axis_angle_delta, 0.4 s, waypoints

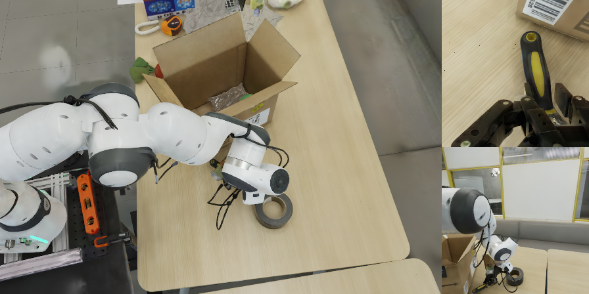R 592 81 43, -26 51 -82, 80 58 11, 28. Camera 439 -392 1206, 11 44 -89, 97 -23 1

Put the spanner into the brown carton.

position: 2.3 -6.2 18.0; rotation: -0.24 -0.27 0.93 12.8; gripper: 0.0
